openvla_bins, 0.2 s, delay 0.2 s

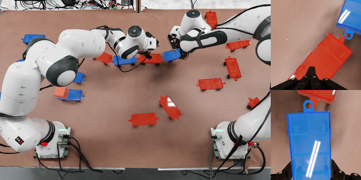R 307 -256 1145, 2 36 93, -29 -89 36, 72. L 79 -236 1131, 24 15 96, 62 73 -27, 0. Camera 1041, -1 -34 -94

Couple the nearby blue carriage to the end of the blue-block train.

128 128 129 128 128 128 94 128 128 128 128 128 128 1
